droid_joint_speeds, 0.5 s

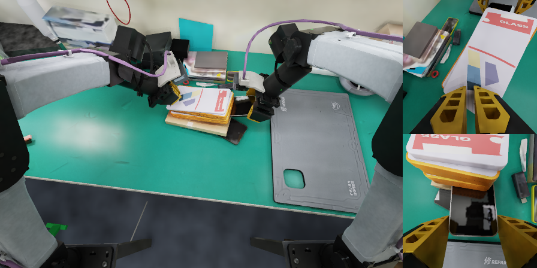R joints 12 123 95 -57 -25 -71, 404 -153 69, -1 43 -90, 99 -9 -5, 71. L joints -18 121 87 -28 35 49, 437 66 82, 18 -67 -72, -97 -25 -1, 8. Camera 71 -1 568, 43 -1 -90, -1 -100 0

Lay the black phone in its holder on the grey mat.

[-0.35, -0.01, -0.01, -0.19, -0.04, -0.41, 0.67, 0.00, 0.01, 0.02, 0.00, 0.00, 0.00, 0.93]
